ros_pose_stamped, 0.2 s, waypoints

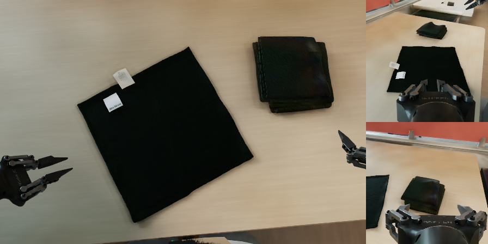R 298 -350 180, 79 19 -58, 24 -97 1, 102. L 268 231 159, 32 -75 -57, -91 -41 2, 22. Camera 91 17 1017, 27 -2 -96, -9 -100 0
right_pose: {position: {x: 0.2980, y: -0.3497, z: 0.1803}, orientation: {x: -0.882, y: -0.112, z: -0.454, w: 0.049}}
right_gripper: {position: 0.1018}
left_pose: {position: {x: 0.2676, y: 0.2308, z: 0.1585}, orientation: {x: 0.745, y: -0.480, z: 0.384, w: 0.259}}
left_gripper: {position: 0.0218}

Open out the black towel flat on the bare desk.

left_pose: {position: {x: 0.2949, y: 0.2556, z: 0.1617}, orientation: {x: 0.745, y: -0.482, z: 0.386, w: 0.253}}
left_gripper: {position: 0.0222}
